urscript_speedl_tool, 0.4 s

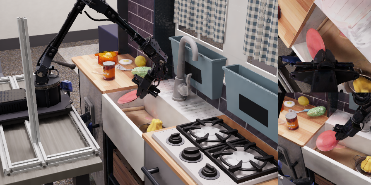R 10 546 1224, -39 87 30, 82 48 -33, 4. Camera 697, 0 41 91, 100 0 0

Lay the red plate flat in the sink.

speedl(in_tool([-0.033, 0.062, 0.116, 0.40, 0.09, 0.58]), a=5)
rq_move(255)
